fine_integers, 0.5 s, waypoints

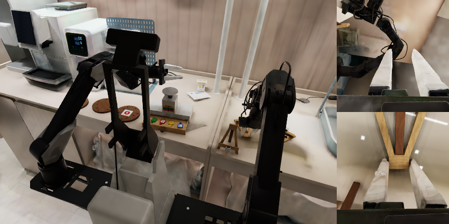R 457 -320 12, 23 4 -97, 17 -99 0, 31. L 449 11 273, 5 -100 9, 26 10 96, 34. Camera -317 -201 652, 76 26 -59, 32 -95 0
45695,-32044,1170,-30860,-2560,-3670,3125,44900,1053,27261,14688,2326,-1788,3355

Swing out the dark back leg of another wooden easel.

45372,-26563,13065,-26651,-11356,-9131,2018,40372,-3253,29582,15750,7757,1884,3380
